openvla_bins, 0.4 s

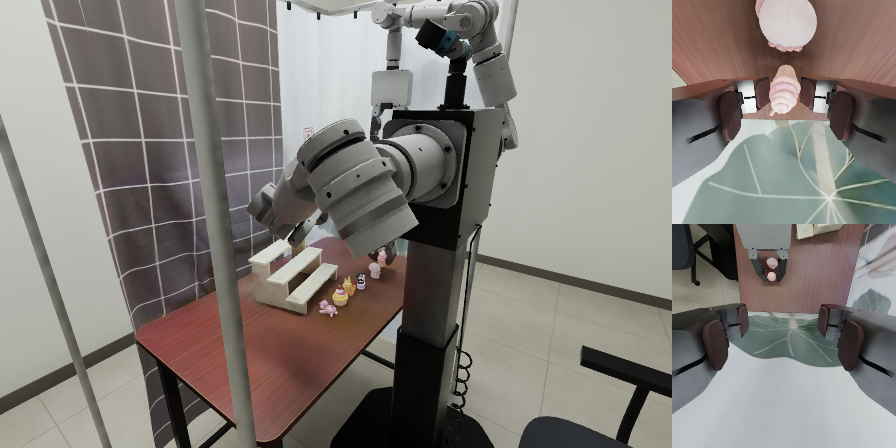R 208 -310 1316, -2 95 31, -80 -20 56, 101. L 194 146 1354, 31 65 69, -81 -21 55, 43. Camera 651, 0 -94 -34

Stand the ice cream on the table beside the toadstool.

128 128 128 128 128 128 255 129 134 130 128 128 128 105
